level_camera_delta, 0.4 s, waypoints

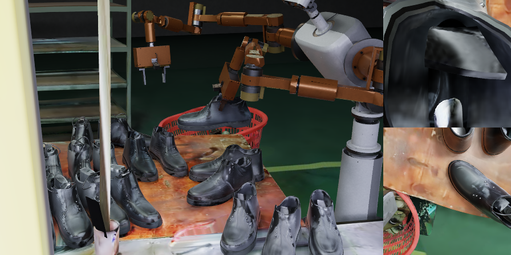R -165 535 2163, 7 99 -16, -89 -1 -45, 84. L 117 582 1971, -31 92 23, -6 -26 96, 65. Camera 847, 0 33 94, 100 0 0

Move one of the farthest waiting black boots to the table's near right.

L514498536499506503460
